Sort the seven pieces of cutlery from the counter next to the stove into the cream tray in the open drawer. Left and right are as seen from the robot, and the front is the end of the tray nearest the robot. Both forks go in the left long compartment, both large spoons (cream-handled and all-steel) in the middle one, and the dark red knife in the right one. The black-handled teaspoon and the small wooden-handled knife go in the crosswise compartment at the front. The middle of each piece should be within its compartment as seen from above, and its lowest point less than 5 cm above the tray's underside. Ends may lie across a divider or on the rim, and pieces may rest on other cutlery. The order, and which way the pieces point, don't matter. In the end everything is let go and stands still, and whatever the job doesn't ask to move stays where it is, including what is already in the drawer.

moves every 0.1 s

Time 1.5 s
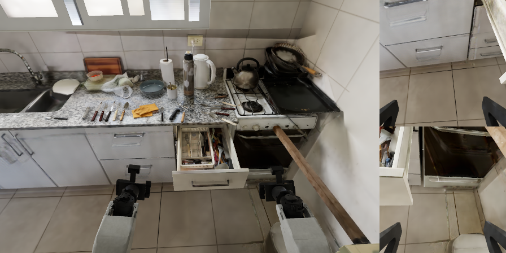C542 R592688361511560579599485498089e580658210 L443688363491560579599515500089e452658211 E500542

R500497497498496499460 L500496497 E499501
R499493496497492499460 L499492495
R503486491494486497460 L499484488
R504483487492482496476 L500479482
R507477483490477495492 L499472476
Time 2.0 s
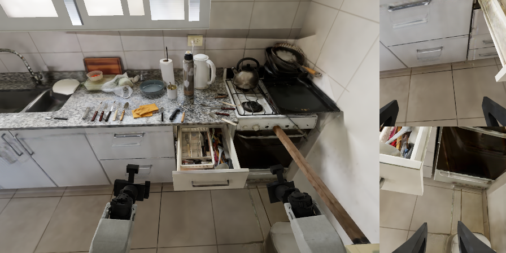C542 R589684358497567574597484518032e593655209 L443680358491560580599515500089e452658206 E500542

R507474481489474494500e587473505 L499469473
R506472478487470493500e596463511 L498465470
R503469475486466493500e604452518 L499464470
R504465472484462492500e610439525 L499465470
R507459471482459492500e614427533 L500467471
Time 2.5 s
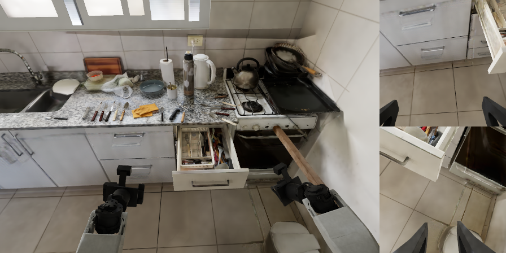C542 R589677351479575562587484547031e619646212 L443663344491560580599515500089e450656196 E500542

R508456467480455491500e615415540 L500471475
R509454463478452490500e610398545 L500474478
R511451459477449489500e605391549 L499482484
R514448455475446488500e597389553 L498486488
R519447453474445487500e587392556 L498491494e446484498
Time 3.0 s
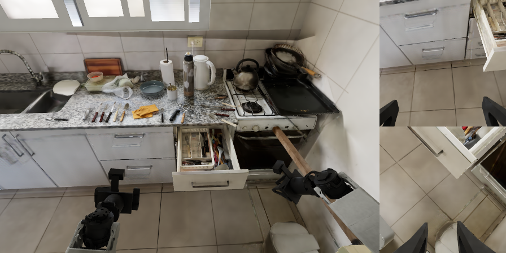C543 R583670345463583541563490577031e638631220 L441655336492559580599513501089e442654189 E500542

R522447451473444486500e575398557 L496496498e454488502
R527445450473444485500e561405556 L498498500e473492503
R531443452474444485500e549413555 L498498501
R533442453474445485500e538421554 L502499501
R533441453473445485500e530427553
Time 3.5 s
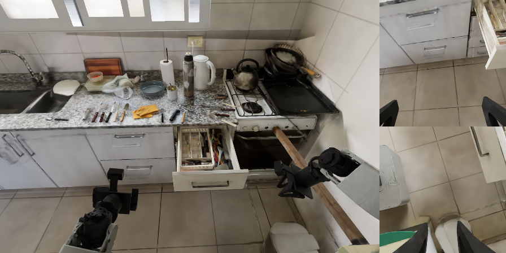C543 R581660335458590507522503598031e651613233 L440655336491560580599515500089e430652189 E500542

R533441454474445485500e522433552 L500498500e487495502
R533440455474445485500e518434552 Le484493501
R532442459476448485500e518430551 L499498500
R533444463478451485500e518421551 L497497501
R532448468480456486500e518417548 L499498500
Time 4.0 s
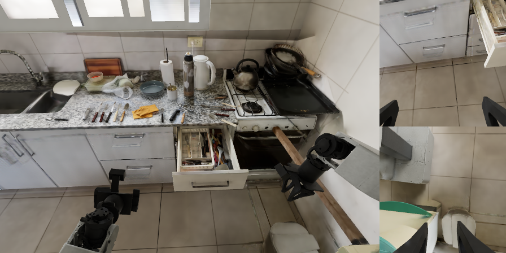C543 R581652326465592480488517598031e655602244 L441656336492561579599515499089e427651190 E500542

R532451470482460487500e517417544 L501498500e484493502
R532456475484465488500e515426537 Le484493502
R532460479486471489500e513434531 L496497500
R531464483489476490500e512442525 L500498500
R529468487491480492500e510451519 L502499500
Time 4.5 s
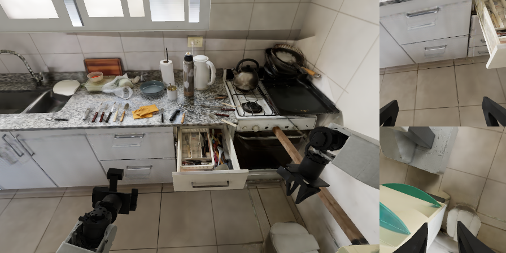C543 R583647321476590465469527591031e657592251 L439655336491560579599516500089e424650190 E500542

R525472491493485493500e508460515
R521477496495489495500e506469510
R515482500498493496500e504478507 L501498500
R509487504500497498500 L501498500
R503492504 L500498500
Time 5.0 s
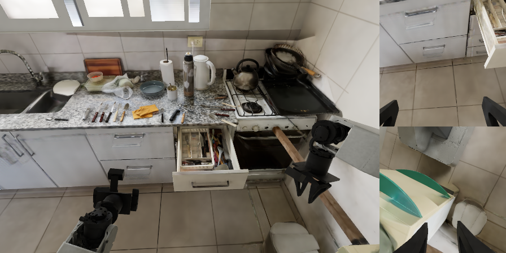C543 R588641319485589457460534585031e659583254 L440655336492560579599514499089e424650190 E500542

R501496502 L499498500
R502497502 L499498500
R502497501 L499498500
R501497501 L500498500
R501497501
R501498501 L500498500
R501498501 L500498500
R500498500 L500498500
R500498500
R500498500 L500498500
R500498500
R500498500
R500498500
R500498500
R500498500
R500498500 L500498500
R500498500 B504502499
R500498500 B509504499
R500498500 B513506499
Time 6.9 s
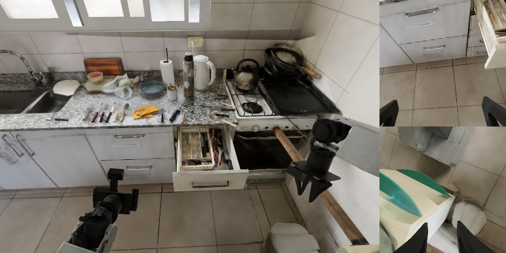C543 R589641319485589457460534585031e659583255 L440655336492560579599515499089e423650190 E500542

R500498500 B517508499
R500498500 L500498500 B518510498
R500498500 B519510498
R500498500 B519510498
R500498500 B519510499
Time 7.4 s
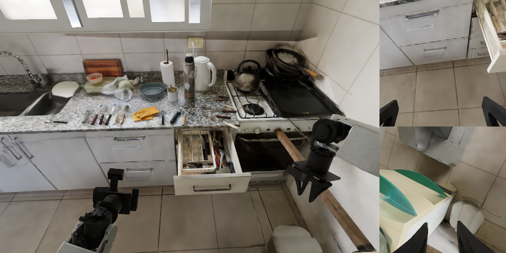C541 R587637321485589457460534585031e656579256 L438652339492560579599515499089e421646193 E500542

B519510499
B518510499
B518510499
R500498500 B518510499
B518510499
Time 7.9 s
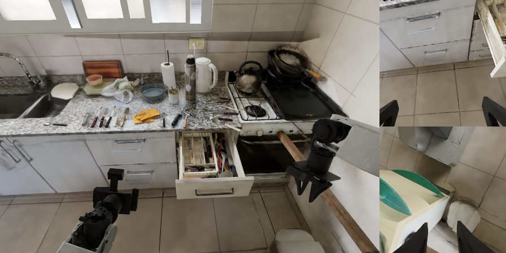C543 R592644319485589457460534585031e662586254 L443658336491560579599515500089e427653190 E500542

R500498500 B519510499
R500498501 B519509498
B519509498
R499498500 B519509499
R500498500 B519510499
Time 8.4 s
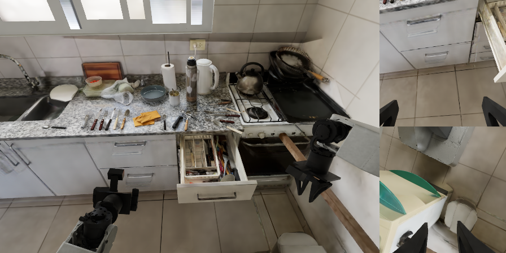C542 R588637317485589457460534585031e658579252 L439651335492560579599515499089e422646189 E500542

R500498500 B518510499
R500498500 L500498500 B518510498
R500498500 B518510498
B519510499
B519510499
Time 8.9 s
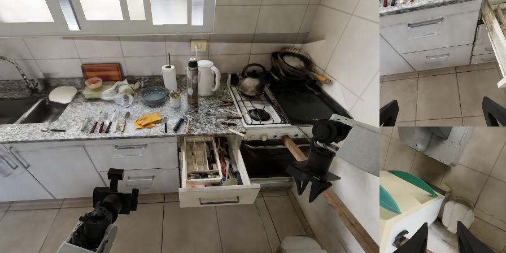C542 R588638322486589457458534584031e660580259 L439652336490560579599515501089e426647190 E500542

R500498500 B519510499
L500498500 B519510499
R500498500 L500498500 B519510498
B518510498
B518510498
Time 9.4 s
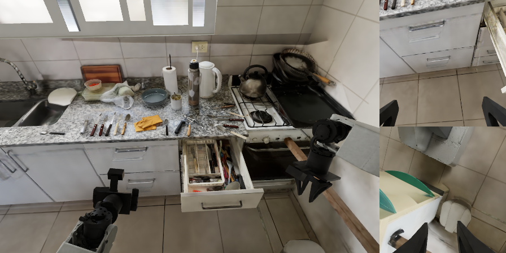C542 R589638322485589457459534585031e659581258 L440653338491560579599515500089e424647192 E500542

B518510499
B519509499
B519509499
B519509499
B519510499
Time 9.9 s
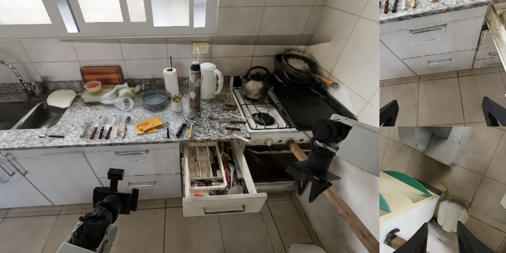C542 R589639321485589457460534585031e659581256 L440653338492560579599515499089e423648192 E500542

B518510498
B518510498
B518510499
B519510499
B519510499
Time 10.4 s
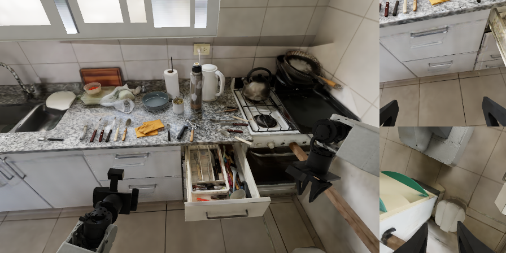C542 R587638326485589457459534585031e657581262 L438653343491560579599515500089e422647197 E500542

B519510498
B519510499
B519510499
B518510498
B518510498
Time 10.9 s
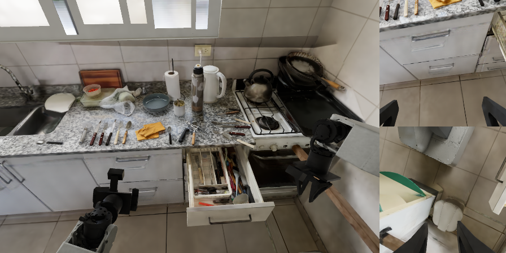C542 R591639320486589457459534585031e662581256 L442653335491560579599515500089e427648189 E500542

B518510499
B519509499
B519509498
B519509499
L500498500 B519510499
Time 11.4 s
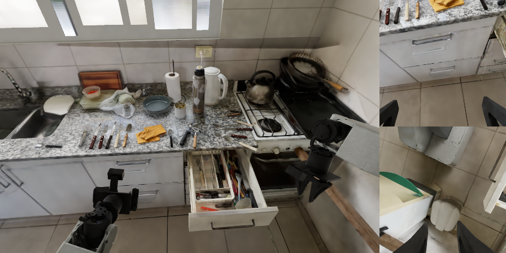C542 R587639316485589457459534585031e658581252 L438653332491560579599515500089e422648186 E500542

B518510499
B518510499
B518510498
L500498500 B519510498
B519510498
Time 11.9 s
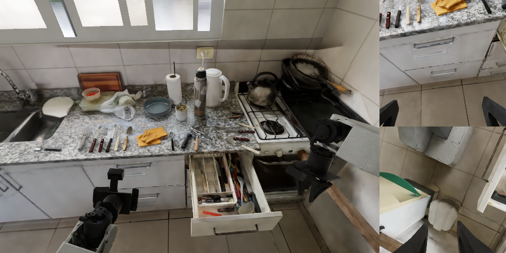C541 R589637321486589457459534584031e660579257 L440651336490560579599515501089e425646190 E500542

B519510499
R500498500 B519510499
B519510499
L500498500 B518510499
L500498500 B518510498
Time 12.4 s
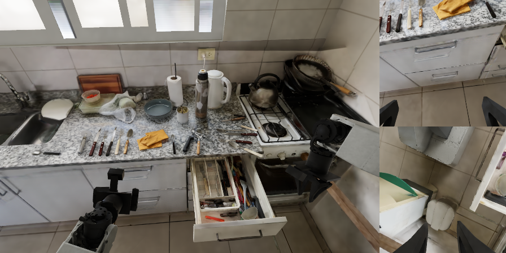C542 R589638321486589457459534585031e660581257 L440653336491560579599515500089e425647190 E500542

L500498501 B518510498
B519510499
L500498500 B519510499
L500497500 B519510499
L500498500 B519510499
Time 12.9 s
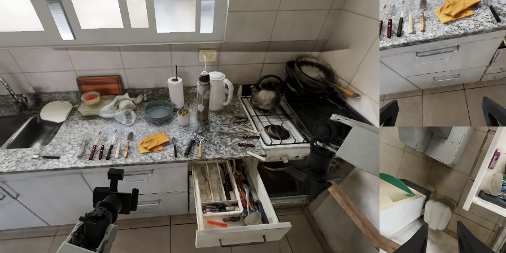C542 R586637320485589457460534585031e657579255 L438652337492560579599515499089e421646191 E500542

B518509498
B518509498
B518509499
B518510499
R500498500 B519510499
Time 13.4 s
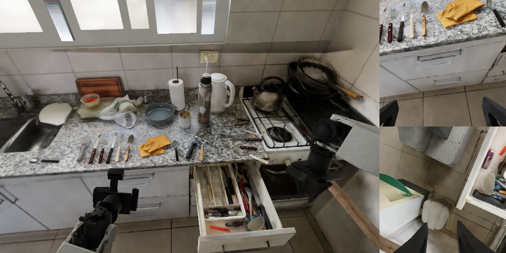C543 R590641320486589457459534585031e661583256 L441656335491560579599515501089e426650189 E500542

B519510499
B519510498
B519510499
B519510499
B519510498
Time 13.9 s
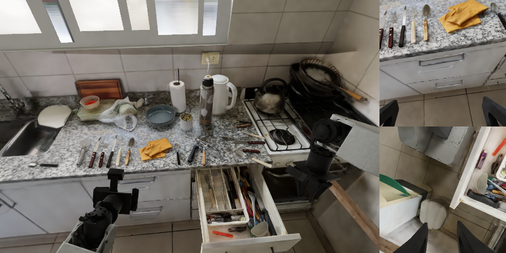C542 R587640320485589457460534585031e657582255 L438654337492560579599515499089e422649191 E500542

B518510498
B518510499
R500498500 B518510499
L500498500 B518510499
R500498500 L500498500 B519510499
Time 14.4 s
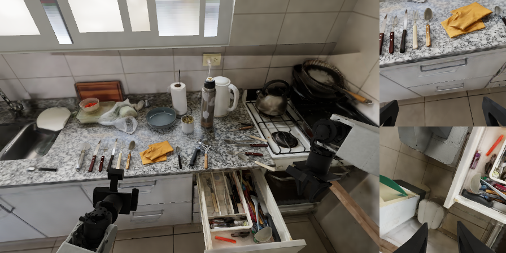C541 R593640321486589457458534584031e665582258 L444655336490560579599515501089e430649189 E500542

B519510498
B519510498
L500498500 B519510499
B519510499
B518510499
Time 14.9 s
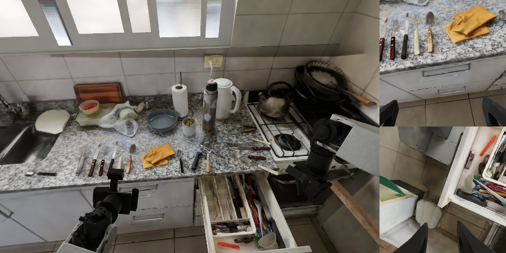C542 R585640325485589457459534585031e656582261 L436654341491560579599515500089e420649195 E500542

B518509499
B518509498
B518509498
B519510499
B519510499
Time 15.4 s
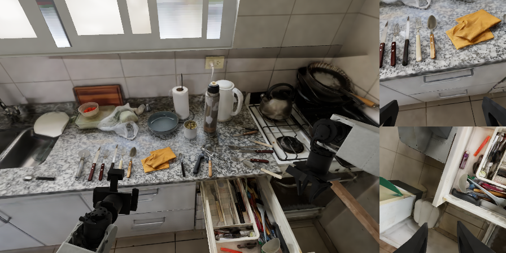C542 R589638319485589457460534585031e659581255 L440653335491560579599515500089e424647189 E500542

B519510499
R499498500 B519510498
R499498501 B519510499
B518510499
B518510498
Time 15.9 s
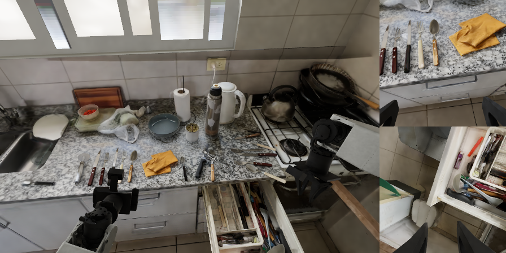C542 R588639320486589457459534585031e659581256 L439654336491560579599515500089e424648190 E500542

R500498500 B518510499
B518510499
B519510498
L500498500 B519510499
R500498500 L500498500 B519510499
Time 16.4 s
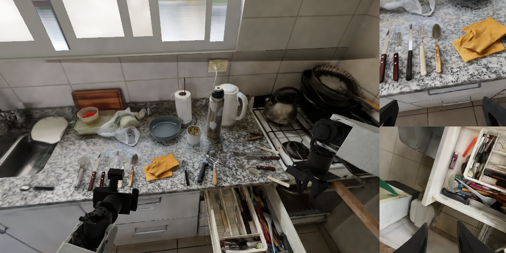C542 R587637321486589457459534585031e658579256 L438652336491560579599515500089e422646190 E500542

B519510499
R500498500 B519510498
B518510498
B518510498
L500498500 B518510499
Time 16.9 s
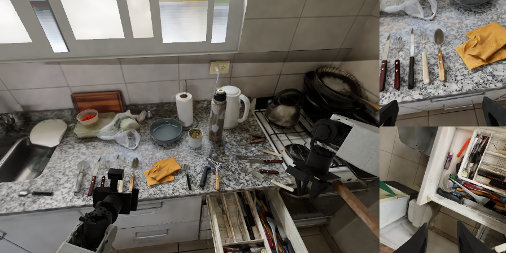C543 R590640320486589457458534584031e661583257 L441655334490560579599515502089e427649187 E500542

B518510499
B519510499
B519510499
L500498500 B519510498
B519510499
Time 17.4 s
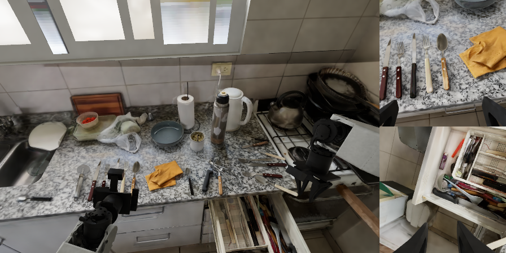C542 R586639323485589457460534585031e656581258 L438653340492560579599515499089e421648194 E500542

L500498500 B518509499
B518509498
B518509498
B518510499
L500498501 B519510499
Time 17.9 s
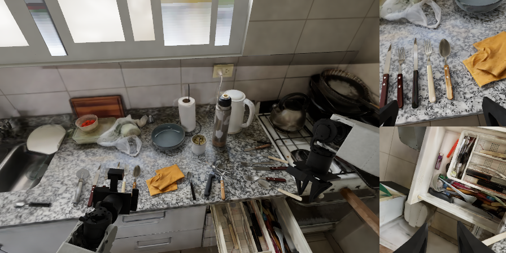C542 R589638320485589457460534585031e659580256 L440652337492560579599515499089e423647191 E500542

B519510499
L500498500 B519510499
L500497500 B519510498
L500498500 B519510498
B518510499
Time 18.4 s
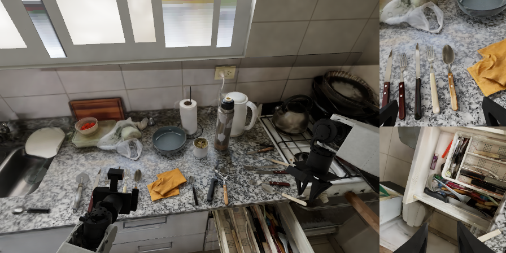C542 R585638322486589457459534585031e656581258 L436653337491560579599515501089e421647191 E500542

B518510499
B518510499
L500498500 B518510498
L500498500 B519510498
L500498500 B519510499
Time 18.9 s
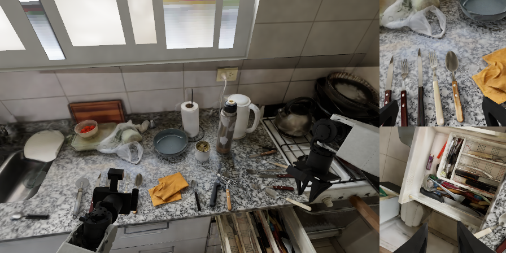C542 R587639320485589457460534585031e656581255 L438653337492560579599515499089e421648191 E500542

L500498500 B519510499
B519510499
B518510499
B518510498
B518510498
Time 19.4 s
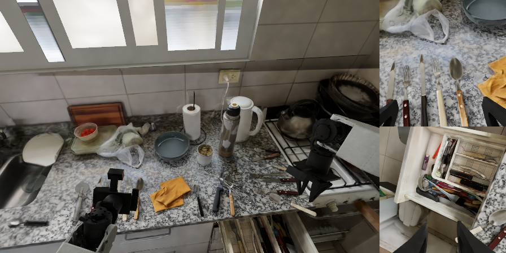C542 R589637320485589457459534585031e659580256 L440652336491560579599515500089e424646190 E500542

B518510498
B519510499
B519510499
L500498500 B519510499
B519510499
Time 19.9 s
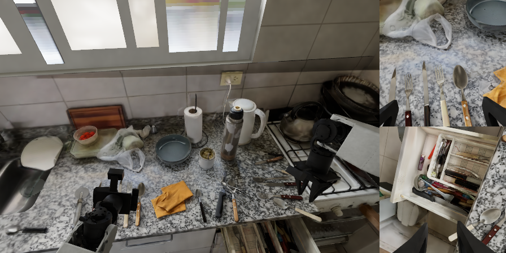C542 R585635316485589457460534585031e656578251 L437650333491560579599515500089e420644187 E500542

L500498500 B518510499
B518510498
B518510498
B518510499
B519510499
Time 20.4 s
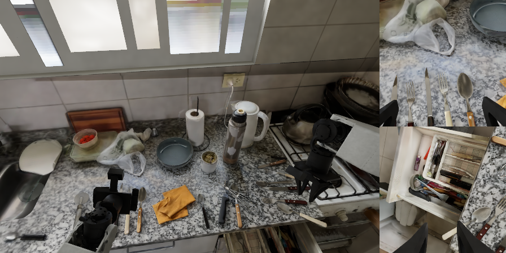C542 R587639324485589457460534585031e657582259 L438654341492560579599515499089e421648195 E500542

B519509499
B519509499
B519510498
B518510498
L500498500 B518510499
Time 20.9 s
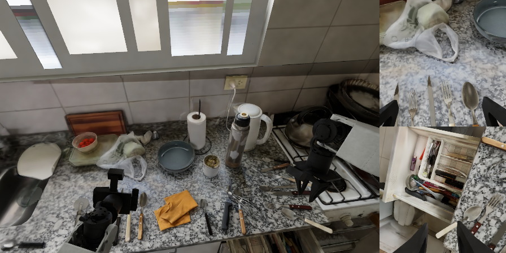C543 R591640319486589457459534585031e661583255 L442655335491560579599515500089e426649189 E500542

B518510499
B514508499
B510505499
B506503500
hold
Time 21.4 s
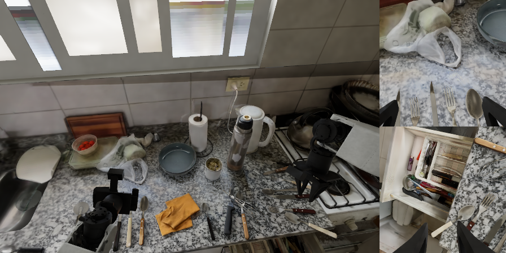C542 R589635321486589457459534585031e660577257 L440649336491560579599515501089e425644190 E496544

hold
E285577
E285577
E317535
E389500
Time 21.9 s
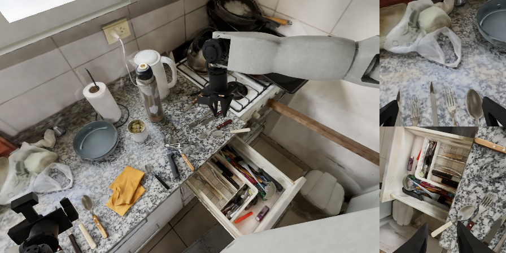C557 R526630342513589457418534546031e621573330 L395645270447560560581515557089e466639141 E464558

R500498500 E461500
L500498501
hold
R505503503501504502500 L500498500
R509508506502509503500 L500497500
R522519512504517504500
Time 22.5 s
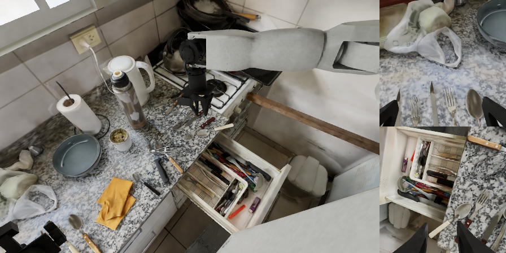C558 R509637350512591460414529542031e609575348 L389649258439560552572515568089e478644141 E457558

R532527516505522505500e545481485
R540533520506526506500e552477480
R543533522506528506500
R542534522506528507500
R543535519505528507500
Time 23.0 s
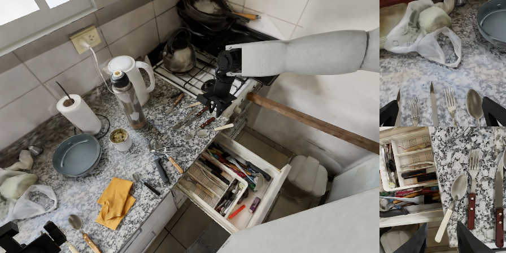C558 R524652361481594473439511579031e629567339 L389649258439560552572515568089e478644141 E457558

R543535518505527506500
R542534517505526506500
R532536513503518504500
R523538511502510502500
R507532507501504501500
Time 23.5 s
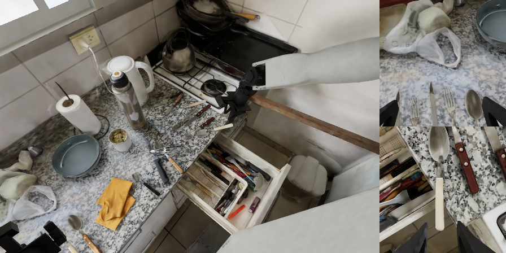C558 R539669371467594490468499595031e639561333 L389649258439560552572515568089e478644141 E457558

R499524502499500501500
R497512498
R498504499
hold
hold
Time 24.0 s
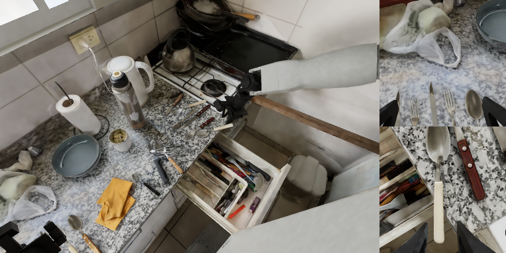C558 R537674370466593488467500594031e637565334 L389649258439560552572515568089e478644141 E457558

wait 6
R500498500
R500498500
hold
hold
R500498500
hold
R499498500
R500498500
hold
R500498500
hold
R500498500
hold
R499498500
hold
R499501499
R498504499
R498506498
R498506499
